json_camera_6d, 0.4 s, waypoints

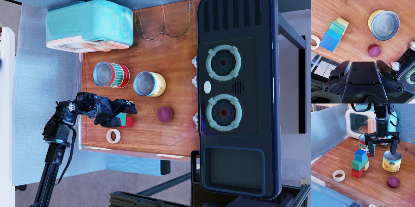R -77 28 800, 65 12 75, 68 -52 -51, 51. Camera 755, -53 0 -85
{"arm": {"position": [-0.077, 0.028, 0.800], "rotation": [-0.331, -0.844, 0.423, 0.683, -0.523, -0.510], "gripper": 0.051}}

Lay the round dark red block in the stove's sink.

{"arm": {"position": [-0.029, 0.029, 0.795], "rotation": [-0.432, -0.664, 0.610, 0.544, -0.731, -0.411], "gripper": 0.052}}
